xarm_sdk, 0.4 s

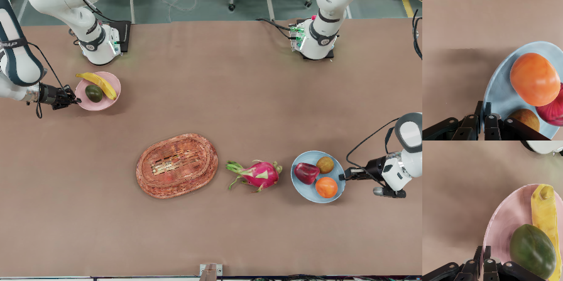R 316 -556 93, -25 42 -87, -47 74 49, 4. L 663 500 101, -1 -47 -88, 0 -88 47, 3. Camera 862 33 1045, -35 -2 -94, 1 100 -2
right.set_servo_cartesian([316.1, -556.2, 92.7, 150.5, 0.7, -148.1])
right.set_gripper_position(36)
left.set_servo_cartesian([662.7, 500.2, 101.5, 151.8, 0.3, -0.2])
left.set_gripper_position(33)

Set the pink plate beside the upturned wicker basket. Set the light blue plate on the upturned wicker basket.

right.set_servo_cartesian([410.5, -548.5, 128.9, 150.9, 0.0, -149.2])
right.set_gripper_position(0)
left.set_servo_cartesian([649.5, 433.5, 175.2, 150.4, 0.2, 0.9])
left.set_gripper_position(3)
